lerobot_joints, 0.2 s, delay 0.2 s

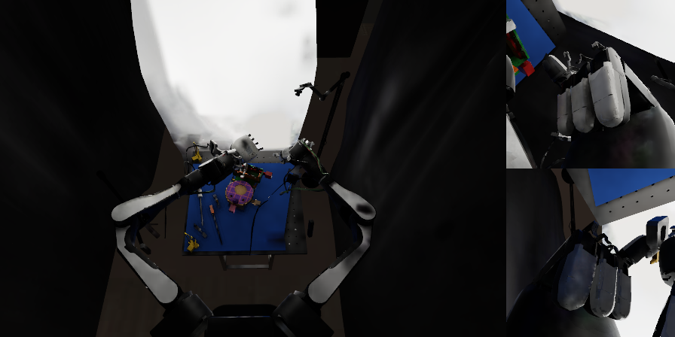R joints 1 -77 87 -39 -74 52, 576 -155 147, 66 62 -42, -34 75 57, 9, tips 47 91 64, 49 56 69, 27 75 4, 40 74 -11, 54 71 -26. L joints 0 -75 67 42 16 49, 538 16 193, 1 -24 -97, 59 -78 20, 32, tips 29 -105 72, 29 -48 75, 13 -73 13, 26 -76 -3, 41 -77 -15. Camera -139 -24 1206, 53 0 -85, 0 -100 0
{"right_j1.pos": 1.0, "right_j2.pos": -76.7, "right_j3.pos": 86.7, "right_j4.pos": -38.6, "right_j5.pos": -73.8, "right_j6.pos": 52.3, "right_grip.pos": 9, "right_thumb_x.pos": 47.0, "right_thumb_y.pos": 90.8, "right_thumb_z.pos": 63.5, "right_index_x.pos": 48.5, "right_index_y.pos": 55.8, "right_index_z.pos": 68.6, "right_middle_x.pos": 27.2, "right_middle_y.pos": 74.8, "right_middle_z.pos": 3.5, "right_ring_x.pos": 40.2, "right_ring_y.pos": 74.4, "right_ring_z.pos": -10.9, "right_little_x.pos": 53.9, "right_little_y.pos": 71.0, "right_little_z.pos": -25.8, "left_j1.pos": 0.4, "left_j2.pos": -75.3, "left_j3.pos": 66.9, "left_j4.pos": 42.4, "left_j5.pos": 16.2, "left_j6.pos": 49.1, "left_grip.pos": 34, "left_thumb_x.pos": 29.3, "left_thumb_y.pos": -104.6, "left_thumb_z.pos": 72.2, "left_index_x.pos": 28.6, "left_index_y.pos": -48.2, "left_index_z.pos": 74.7, "left_middle_x.pos": 13.2, "left_middle_y.pos": -72.9, "left_middle_z.pos": 13.5, "left_ring_x.pos": 26.3, "left_ring_y.pos": -76.2, "left_ring_z.pos": -2.5, "left_little_x.pos": 41.4, "left_little_y.pos": -76.9, "left_little_z.pos": -14.5}

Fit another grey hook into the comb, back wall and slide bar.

{"right_j1.pos": 7.6, "right_j2.pos": -75.0, "right_j3.pos": 84.0, "right_j4.pos": -23.6, "right_j5.pos": -85.7, "right_j6.pos": 53.3, "right_grip.pos": 0, "right_thumb_x.pos": 47.0, "right_thumb_y.pos": 90.9, "right_thumb_z.pos": 63.6, "right_index_x.pos": 48.5, "right_index_y.pos": 55.7, "right_index_z.pos": 68.7, "right_middle_x.pos": 27.2, "right_middle_y.pos": 74.8, "right_middle_z.pos": 3.5, "right_ring_x.pos": 40.2, "right_ring_y.pos": 74.4, "right_ring_z.pos": -10.9, "right_little_x.pos": 53.9, "right_little_y.pos": 71.0, "right_little_z.pos": -25.8, "left_j1.pos": 7.8, "left_j2.pos": -64.5, "left_j3.pos": 56.6, "left_j4.pos": 47.1, "left_j5.pos": -2.1, "left_j6.pos": 56.5, "left_grip.pos": 32, "left_thumb_x.pos": 29.4, "left_thumb_y.pos": -104.1, "left_thumb_z.pos": 72.1, "left_index_x.pos": 28.5, "left_index_y.pos": -48.9, "left_index_z.pos": 74.5, "left_middle_x.pos": 13.2, "left_middle_y.pos": -72.9, "left_middle_z.pos": 13.4, "left_ring_x.pos": 26.3, "left_ring_y.pos": -76.2, "left_ring_z.pos": -2.5, "left_little_x.pos": 41.4, "left_little_y.pos": -76.9, "left_little_z.pos": -14.5}
